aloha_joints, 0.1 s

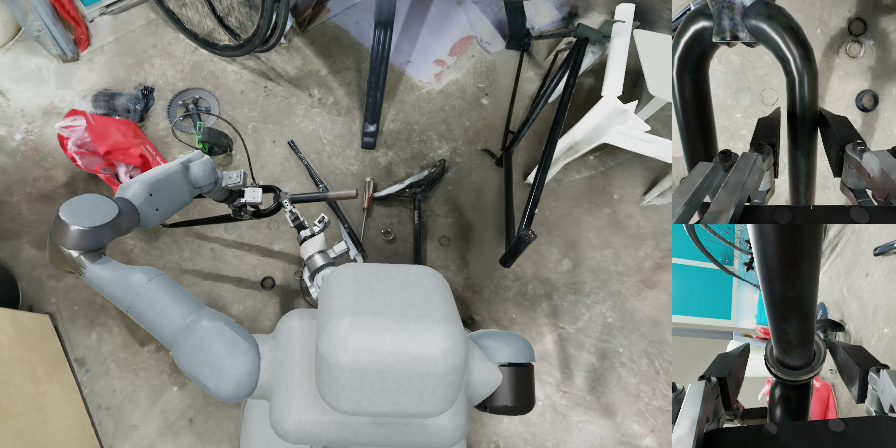R joints -54 88 -32 68 96 30 -10, 480 209 243, 87 49 -11, 0 -21 -98, 64. L joints -31 -34 106 -83 -41 3 43, 438 291 228, -1 -35 -94, -100 -4 3, 27. Camera -19 53 1531, 31 1 -95, 3 -100 0
[-0.547, -0.589, 1.858, -1.442, -0.724, 0.057, 0.752, 0.27, -0.936, 1.536, -0.551, 1.195, 1.684, 0.526, -0.177, 0.63]

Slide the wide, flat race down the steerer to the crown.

[-0.547, -0.589, 1.858, -1.441, -0.724, 0.058, 0.752, 0.00, -0.945, 1.526, -0.553, 1.209, 1.682, 0.529, -0.173, 0.63]
